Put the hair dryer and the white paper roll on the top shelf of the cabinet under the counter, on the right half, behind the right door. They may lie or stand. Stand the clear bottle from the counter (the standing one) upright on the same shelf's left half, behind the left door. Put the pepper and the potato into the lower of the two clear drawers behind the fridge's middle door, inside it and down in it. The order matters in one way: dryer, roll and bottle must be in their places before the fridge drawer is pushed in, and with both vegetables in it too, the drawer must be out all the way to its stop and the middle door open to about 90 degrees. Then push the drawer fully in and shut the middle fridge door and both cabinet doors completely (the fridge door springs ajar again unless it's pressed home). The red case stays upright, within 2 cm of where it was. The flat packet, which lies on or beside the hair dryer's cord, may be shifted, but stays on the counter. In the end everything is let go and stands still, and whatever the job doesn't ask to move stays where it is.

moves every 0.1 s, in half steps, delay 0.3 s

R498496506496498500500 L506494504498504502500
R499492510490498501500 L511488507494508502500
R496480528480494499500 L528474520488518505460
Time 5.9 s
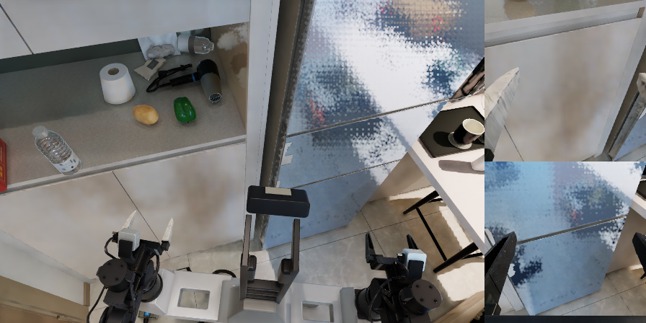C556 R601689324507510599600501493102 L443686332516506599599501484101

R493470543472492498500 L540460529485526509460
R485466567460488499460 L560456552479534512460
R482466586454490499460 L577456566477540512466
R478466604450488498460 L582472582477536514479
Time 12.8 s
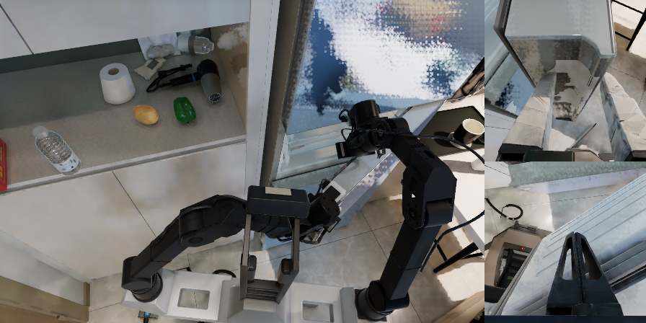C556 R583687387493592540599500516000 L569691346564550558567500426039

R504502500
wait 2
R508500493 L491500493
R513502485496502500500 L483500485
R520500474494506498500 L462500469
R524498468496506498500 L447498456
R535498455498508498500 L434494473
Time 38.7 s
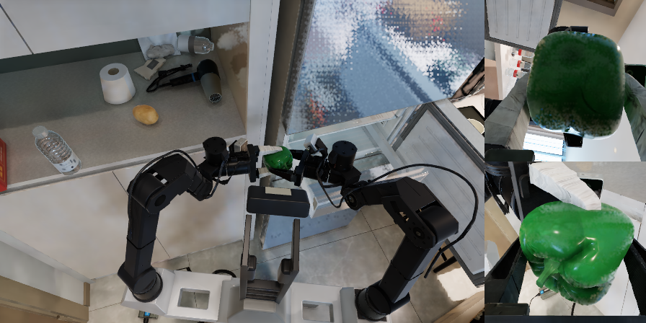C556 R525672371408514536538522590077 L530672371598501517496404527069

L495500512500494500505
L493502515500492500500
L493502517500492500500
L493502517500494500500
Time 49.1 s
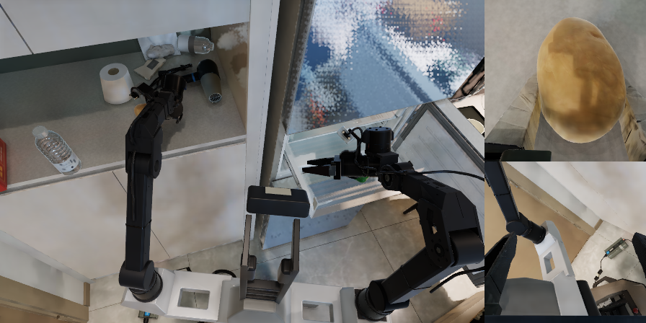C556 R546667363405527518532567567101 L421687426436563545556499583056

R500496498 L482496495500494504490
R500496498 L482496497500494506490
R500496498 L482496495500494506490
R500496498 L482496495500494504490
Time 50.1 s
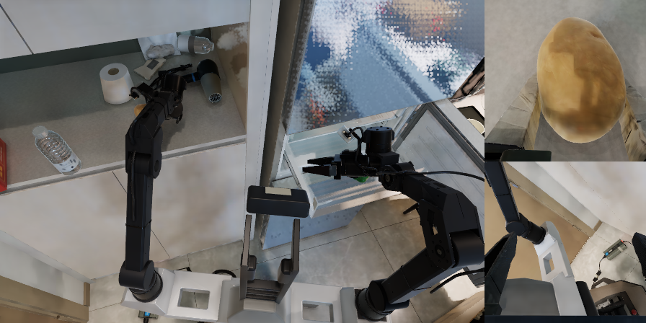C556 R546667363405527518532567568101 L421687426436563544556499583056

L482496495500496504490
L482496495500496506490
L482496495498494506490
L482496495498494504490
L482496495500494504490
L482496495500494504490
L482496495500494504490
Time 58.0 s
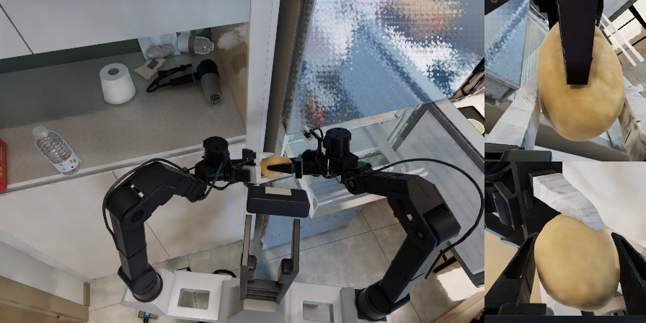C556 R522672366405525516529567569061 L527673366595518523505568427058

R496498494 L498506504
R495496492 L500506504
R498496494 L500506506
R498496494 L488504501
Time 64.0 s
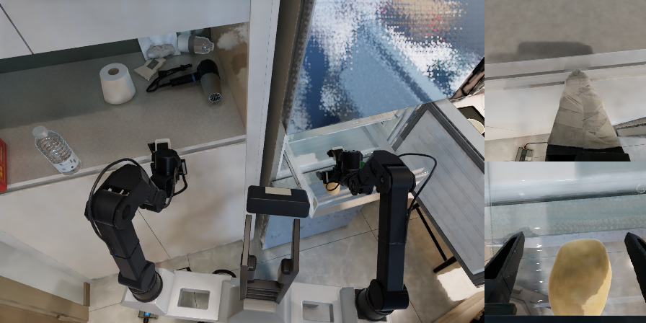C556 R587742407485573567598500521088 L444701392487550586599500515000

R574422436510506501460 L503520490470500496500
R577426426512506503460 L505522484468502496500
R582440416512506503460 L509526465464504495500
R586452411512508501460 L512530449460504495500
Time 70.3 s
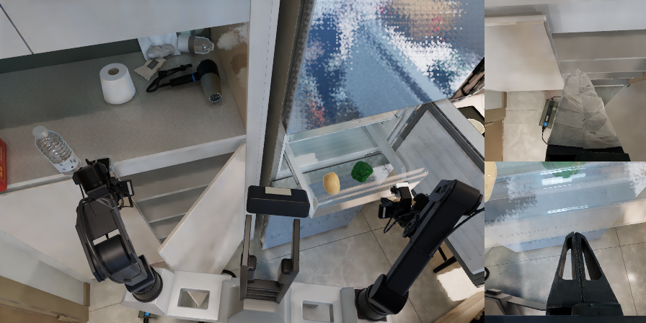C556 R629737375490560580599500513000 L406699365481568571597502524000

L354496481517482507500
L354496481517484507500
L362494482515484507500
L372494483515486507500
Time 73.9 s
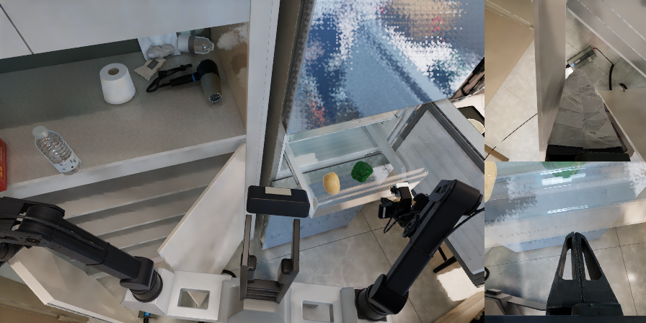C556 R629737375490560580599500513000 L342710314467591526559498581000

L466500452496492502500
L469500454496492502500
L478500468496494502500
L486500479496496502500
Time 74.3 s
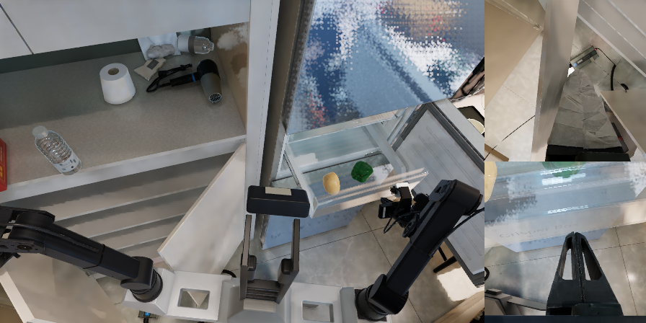C556 R629737375490560580599500513000 L337711308467591526558497582000

L493498486
L493498490
L493498490
L493498490
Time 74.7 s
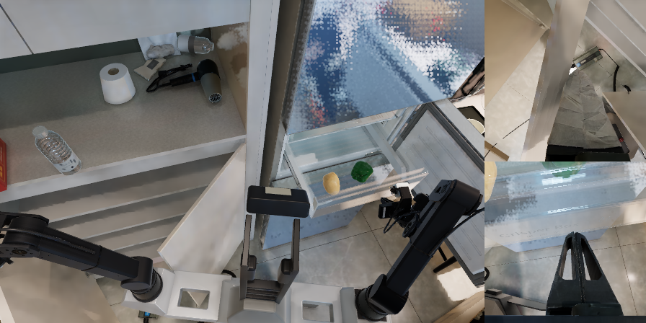C556 R629737375490560580599500513000 L335711304466591525556498583000

L493500490
L493498490
L493498490
L493498490
L493500490
L493500490
L493500490
L493500490
L495500490
L495500490
L495500490
L495500490
L495500490
L495500492
L496500494
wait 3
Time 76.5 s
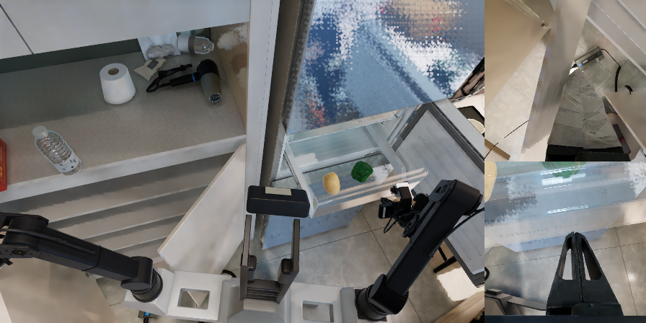C556 R629737375490560580599500513000 L334711303466591524555499583000

hold
L504486506
L507474512
L516450523
L525430536502502504500
L538436557509508511540
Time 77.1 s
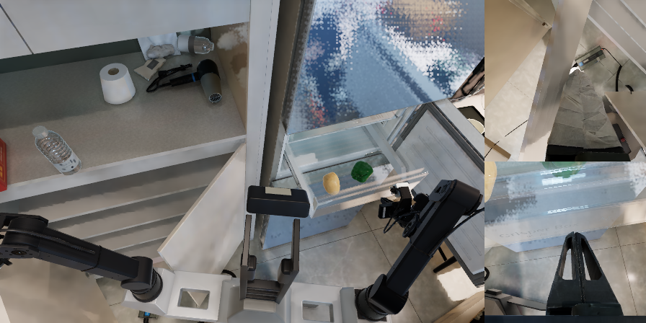C556 R629737375490560580599500513000 L334710303466591523555499584000

L549450569515512515540
L571458587521514518540
L584454600524516524540
L594448607526520526540
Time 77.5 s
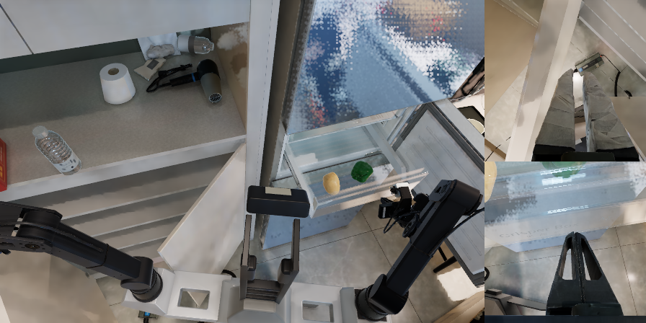C556 R629737375490560580599500513000 L338699309460588526556501583021

L596448605526522526538
L598452603528522528522
L600452603528522528508
L604452599528524528500
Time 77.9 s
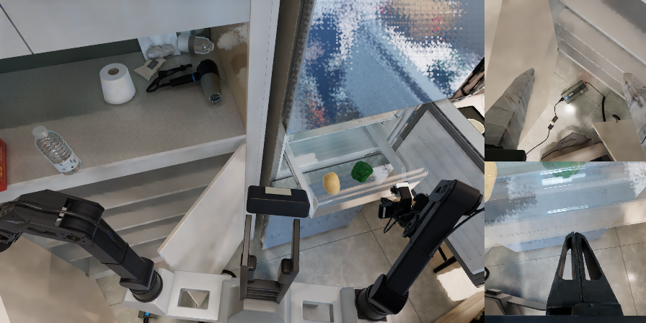C556 R629737375490560580599500513000 L351689327449575543563498578083

L601450593528524528500
L590458578524522524500
L581466566522520520500
L560480546515516513500
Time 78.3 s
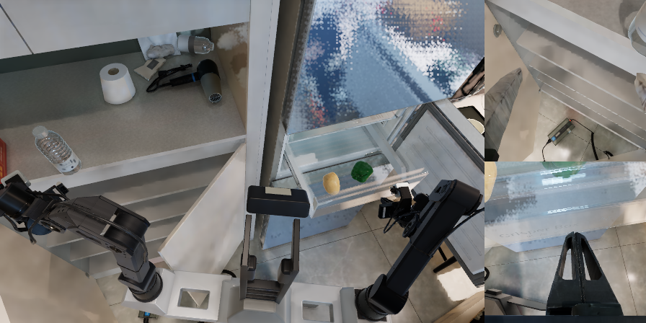C556 R629737375490560580599500513000 L368678346442552562572498569097

L544492531509512507500
L525498514504506502500
L517502507500506500500
L510504503
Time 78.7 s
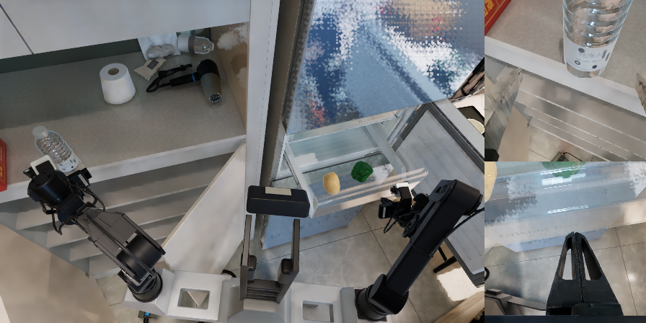C556 R629737375490560580599500513000 L380671357442535573578500562097

L510504503
L510504503
L510504503
L510504503
L508504503
L508504501
L510504501
L510504503
L510504503
L508504501
L508504501
L510504503
L510504503
L508504501
L508504501
L508504503
L510504503
L510504503
L508504501
L508504501
L508504503
L510504503
L510504503
L503508512
L497514520498504496500
L485526539496504494500
L474532554493504492500
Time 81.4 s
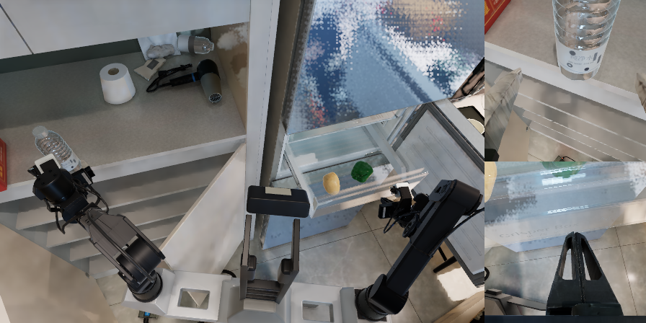C556 R629737375490560580599500513000 L381670358442534574579501562097

L469534562496506494500
L468532560500506496500
L476530552
L481526546
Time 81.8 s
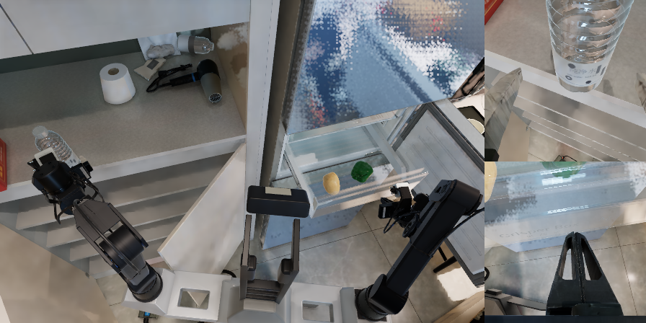C556 R629737375490560580599500513000 L376674365443537573579501561097

L489518535
L492514529
L499510518
L505506510
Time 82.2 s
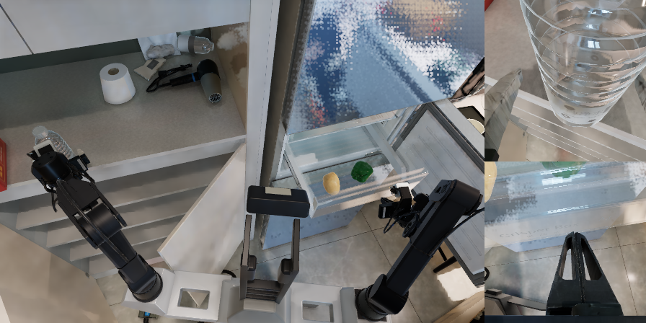C556 R629737375490560580599500513000 L370679374444537574579500561097

L508502505500502498460
L508502505500502498460
L510502505500504498460
L510502503500504498460
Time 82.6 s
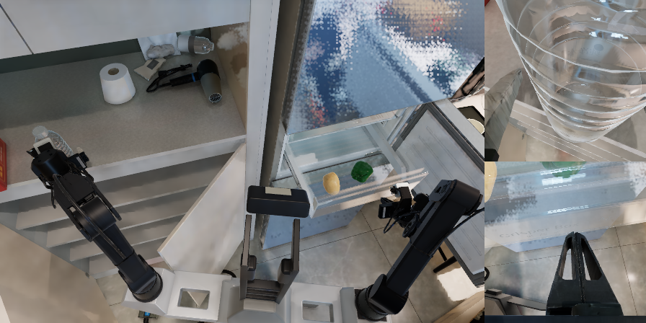C556 R629737375490560580599500513000 L368680376443537574579500561091

L510502503500504498460
L508504503500504498460
L508504503500504498460
L510502503
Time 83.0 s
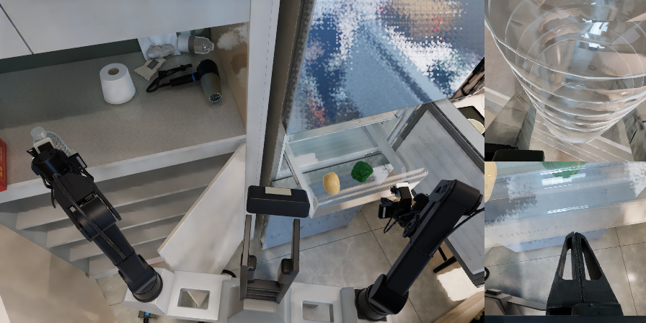C556 R629737375490560580599500513000 L368680377443537573579500561062

L510502505
L510504505
L510502503
L508502503
L510504503
L510502503
L510502503
L510502505
L510504505
L510504503
L510502503
L508502503
L508502503
L510502503
L510502505
L510502505
L510502503
L510502503
L510504503
L510504503
L510502503
L510502505
L510502505
L510502503
L510492499
L512480495
L513464485
L510448475
L498464448
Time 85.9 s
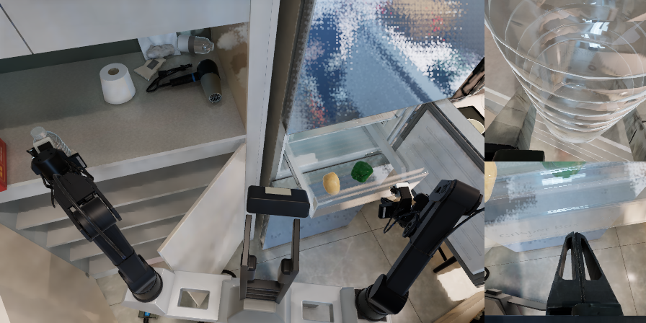C556 R629737375490560580599500513000 L368680376444538573579500561062

L488488425502504500490
L473536412498502496490
L466568416496504494490
L459598437495504490490
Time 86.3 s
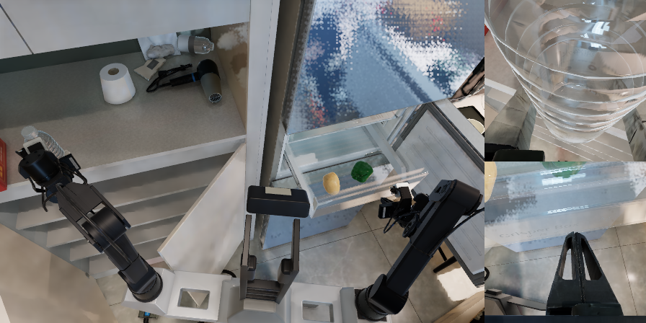C556 R629737375490560580599500513000 L368673369445537575581500559062

L456616453495502488490
L458624471495506488490
L460626479497506490490
L461626485497506490490
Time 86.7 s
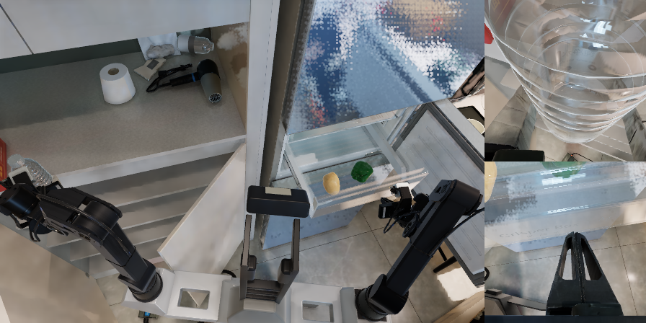C556 R629737375490560580599500513000 L360686355448540575582500557062

L465626489497506490490
L466626495499506492490
L466624501500506494490
L464622507500506496490
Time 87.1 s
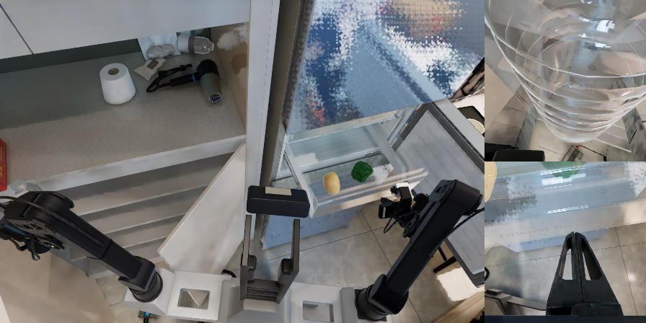C556 R629737375490560580599500513000 L350710350452544576584498555062

L465620511500508496490
L465618521500508498490
L464616529
L466592551502504502490
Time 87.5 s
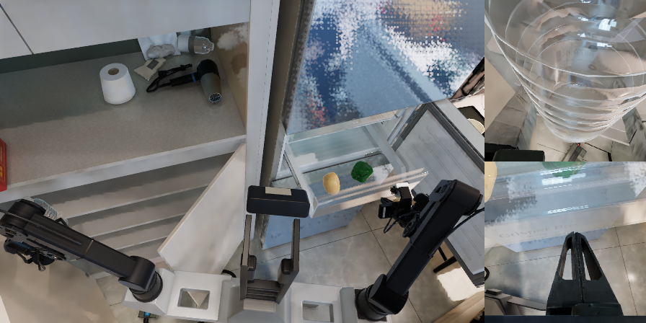C556 R629737375490560580599500513000 L342734349455547576585496553062

L467570569504504504490
L474532578505506508490
L480510576505504508490
L485496569504504506490
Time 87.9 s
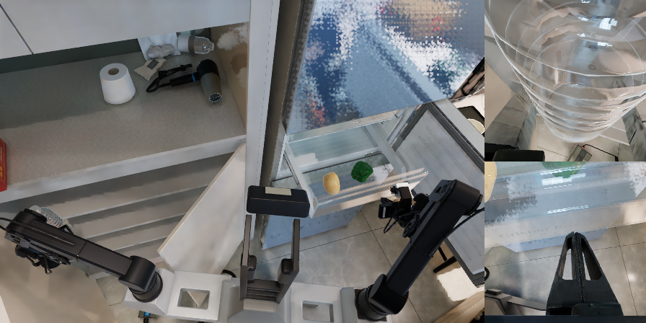C556 R629737375490560580599500513000 L334756354455547576585495553062

L489494565504504506490
L491496563506504504490
L493496563506504504490
L493500563504504504490
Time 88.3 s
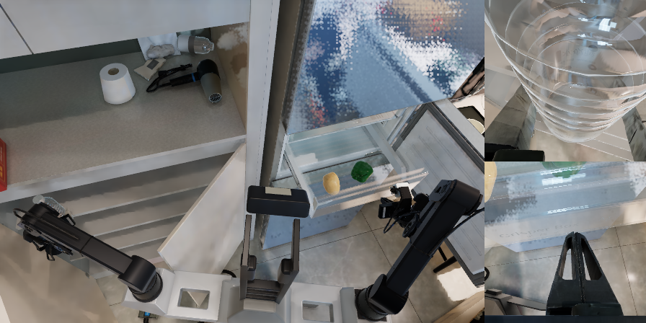C556 R629737375490560580599500513000 L329759367453543577585498553062

L493500565504504504490
L496504554
L499508544
L500510530
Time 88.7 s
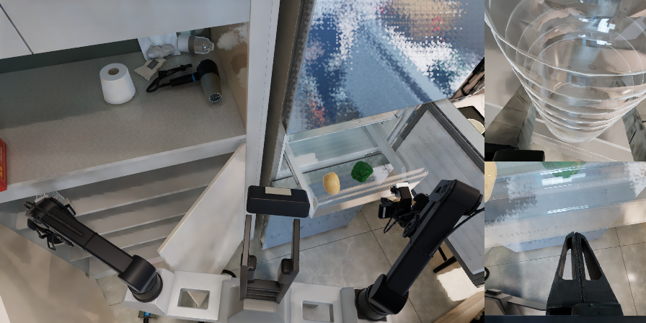C556 R629737375490560580599500513000 L325759377451540578584500554062

L504510522
L507504514
L507500510
L509500509502502498532
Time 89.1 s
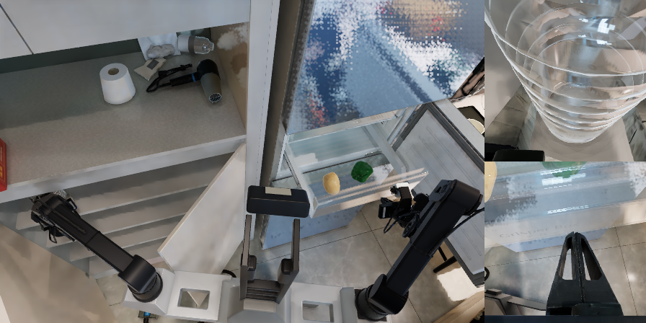C556 R629737375490560580599500513000 L324760383451538578585500553062

L509500509502502498532
L511500509500504500526
L511502507500504498507
L511502507
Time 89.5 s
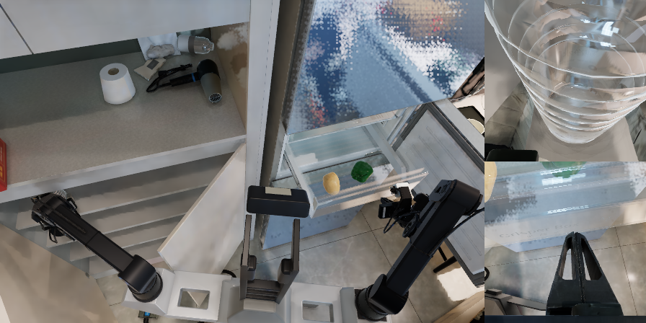C556 R629737375490560580599500513000 L323761383450538578584500553076

L511502507
L511502507
L509502507
L507502508
L504502506
L504502504
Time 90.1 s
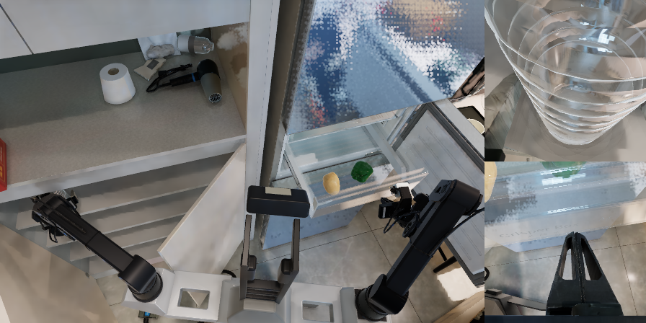C556 R629737375490560580599500513000 L323760384451537579585500553092

L504502504
L504502504
L504500504
L504500502
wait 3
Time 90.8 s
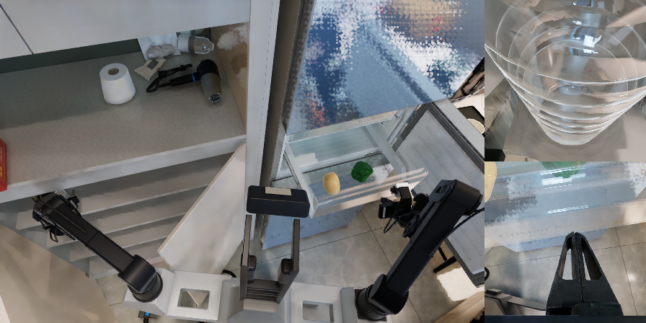C556 R629737375490560580599500513000 L324761384451538579585500553092

L507498491498500500500
L512498479496500498500
L527496456490500495500
L533492435485498491500
L543478433487498489500
L554468442491500489500
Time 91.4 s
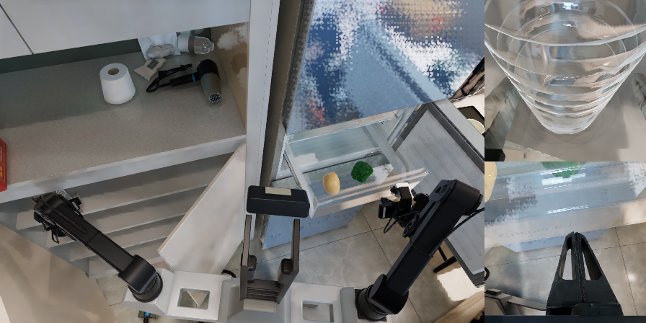C556 R629737375490560580599500513000 L327762382453541578586500552092

L569448459495504488500
L580430470497506488500
L589414481499506488490
L593408487499506486490
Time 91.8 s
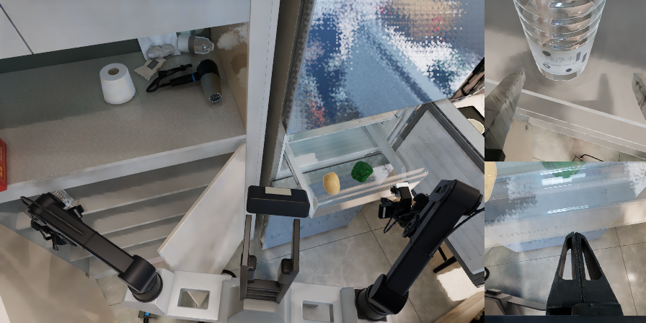C556 R629737375490560580599500513000 L337757371457550575586497551092

L598408493499508486495
L602408496499508486500
L604410500501508486500
L605410504501508488500
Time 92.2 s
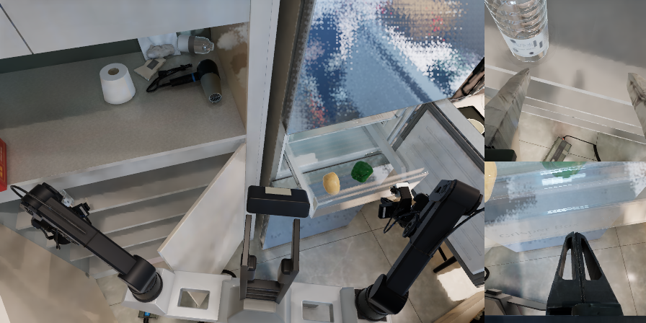C556 R629737375490560580599500513000 L353741367464554576588490547084

L605412506501506488500
L605414508501506490500
L607414512501508492500
L607416516503508492500
